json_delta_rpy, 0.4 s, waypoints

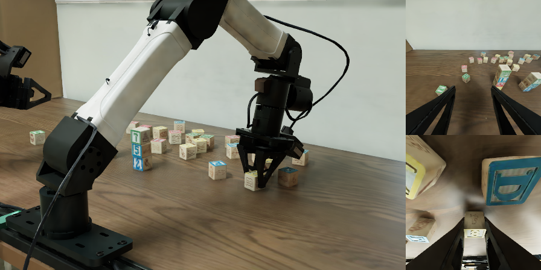R 405 -311 20, -21 6 -98, -26 -97 0, 30. L 248 169 153, 97 1 -25, 1 -100 0, 60. Camera -368 -766 341, 77 59 -25, 61 -79 1

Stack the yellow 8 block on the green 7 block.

{"right": {"position": {"x": 3.5, "y": 1.5, "z": 31.0}, "rotation": {"roll": -1.4, "pitch": -4.1, "yaw": -0.4}, "grip": 0.20}, "left": {"position": {"x": 0.1, "y": -0.1, "z": 0.0}}}
